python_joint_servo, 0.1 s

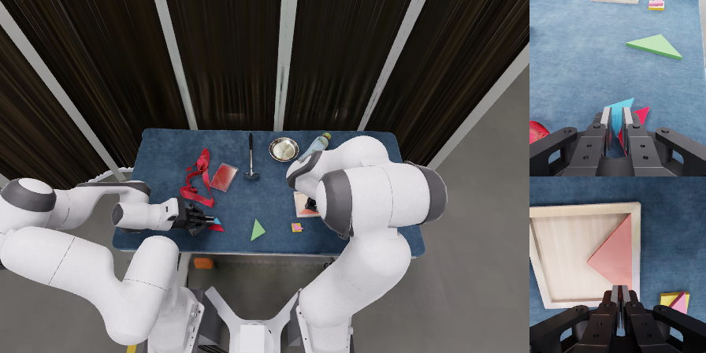R joints 28 1 -24 -159 32 156 17, 369 -217 60, -2 21 -98, -100 -3 1, 1. L joints 79 55 -39 -143 147 206 -70, 305 167 49, 20 -79 -58, -97 -24 -1, 10. Camera -169 -37 1127, 53 -1 -85, 1 -100 1
right.servo_j([0.491, 0.021, -0.424, -2.776, 0.562, 2.730, 0.291])
right.gripper.move(0.001)
left.servo_j([1.380, 0.951, -0.685, -2.490, 2.561, 3.593, -1.221])
left.gripper.move(0.010)

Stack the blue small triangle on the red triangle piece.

right.servo_j([0.474, 0.055, -0.428, -2.752, 0.635, 2.713, 0.170])
right.gripper.move(0.000)
left.servo_j([1.403, 0.971, -0.666, -2.502, 2.577, 3.581, -1.196])
left.gripper.move(0.000)
